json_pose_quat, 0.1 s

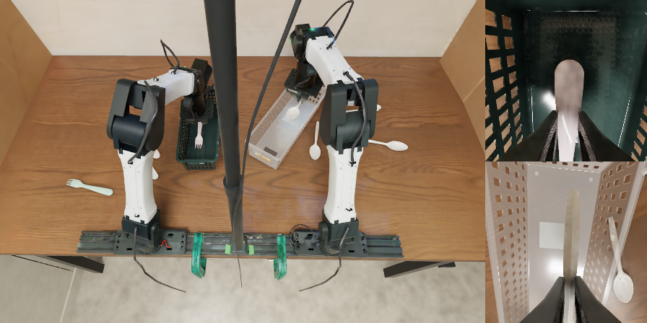R 432 -191 124, 9 -7 -99, -46 -89 2, 10. L 412 145 32, 16 3 -99, 3 -100 -2, 18. Camera -182 -16 838, 48 1 -88, 1 -100 -1
{"right": {"position": [0.432, -0.191, 0.124], "rotation": [0.023, 0.970, -0.235, 0.052], "gripper": 0.010}, "left": {"position": [0.412, 0.145, 0.032], "rotation": [0.013, -0.997, -0.014, -0.079], "gripper": 0.018}}

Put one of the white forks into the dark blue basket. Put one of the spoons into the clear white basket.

{"right": {"position": [0.438, -0.194, 0.139], "rotation": [0.023, 0.966, -0.248, 0.074], "gripper": 0.000}, "left": {"position": [0.408, 0.136, 0.036], "rotation": [0.004, -0.997, -0.008, -0.079], "gripper": 0.000}}
